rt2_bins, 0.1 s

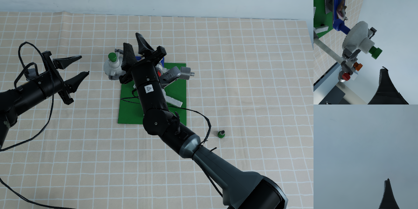R 447 21 353, 94 33 4, -22 71 -67, 37. L 411 170 294, 73 -61 -32, 56 27 78, 42. Camera 32 -47 927, 40 1 -92, 3 -100 0

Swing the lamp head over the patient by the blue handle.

0 125 119 129 104 121 132 158 116 131 115 146 124 129 147
